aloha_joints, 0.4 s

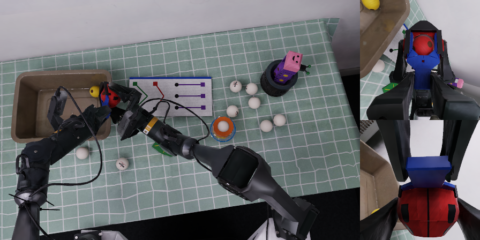R joints 50 134 -79 5 -58 -57, 412 170 176, 70 71 11, 36 -49 80, 70. L joints 5 81 -49 -67 43 9, 355 183 209, 56 -57 -60, 35 -49 79, 23. Camera 123 6 1002, 22 -3 -97, -14 -99 0
[0.092, 1.419, -0.850, -1.173, 0.751, 0.150, 0.23, 0.881, 2.339, -1.385, 0.083, -1.013, -1.000, 0.70]

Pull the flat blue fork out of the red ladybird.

[0.085, 1.280, -0.779, -1.112, 0.791, 0.058, 0.12, 0.879, 2.340, -1.385, 0.099, -1.007, -1.008, 0.59]
